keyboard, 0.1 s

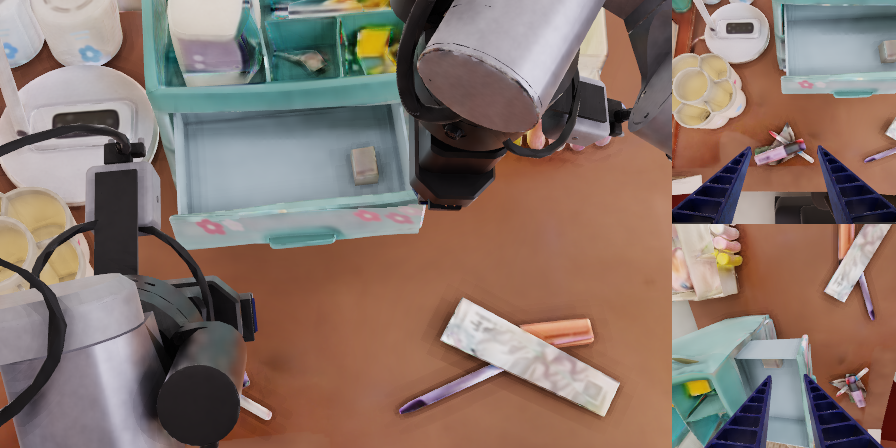R 68 635 362, -4 97 23, 0 23 -97, 35. L -125 648 249, -5 83 55, 99 -1 10, 68. Camera 859, 0 90 44, 100 0 0

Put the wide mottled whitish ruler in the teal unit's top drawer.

R> d18 f6 s13 k1 e2 j1
